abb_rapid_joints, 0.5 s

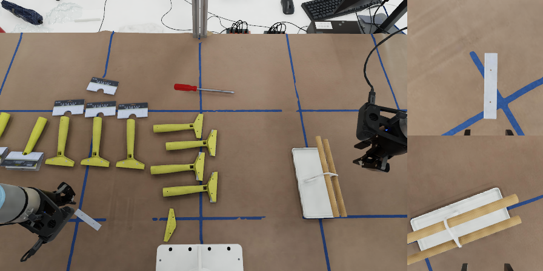R joints 48 -95 131 -92 121 -17, 355 -435 201, 0 0 -100, 94 -35 0, 45. L joints -20 -76 -123 -117 -102 45, 235 404 68, 0 -1 -100, -85 53 0, 40. Camera 188 6 779, 36 -2 -93, -2 -100 2
T_ROB_R: MoveAbsJ [48.3,-95.4,130.9,-91.8,120.7,-17.3], vmax, fine, tool0;
T_ROB_R: g_MoveTo 44.5;
T_ROB_L: MoveAbsJ [-19.6,-75.9,-123.5,-116.9,-102.5,44.7], vmax, fine, tool0;
T_ROB_L: g_MoveTo 40.1;

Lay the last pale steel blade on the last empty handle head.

T_ROB_R: g_MoveTo 43.9;
T_ROB_L: MoveAbsJ [-17.1,-76.8,-123.0,-116.5,-100.8,42.7], vmax, fine, tool0;
T_ROB_L: g_MoveTo 39.6;
